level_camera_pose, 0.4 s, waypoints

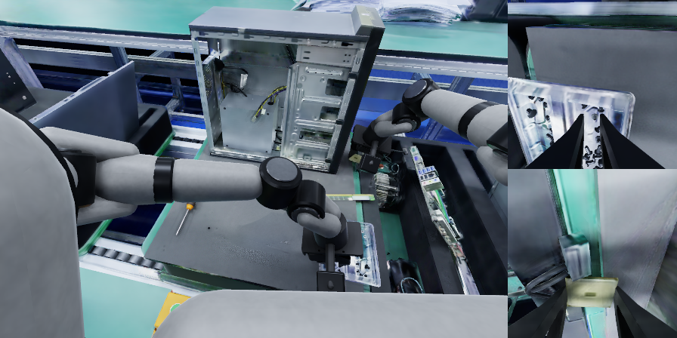R 309 497 558, -10 96 27, -94 -18 30, 39. L 165 487 229, 29 96 -6, -93 29 21, 13. Base. Camera 507, 0 70 71, 100 0 0
R577624389490596527406482530039 L541622307529596494407529521013 B500500500

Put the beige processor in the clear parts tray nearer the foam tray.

R578619388490596526406482530029 L541616306529595493407530521012
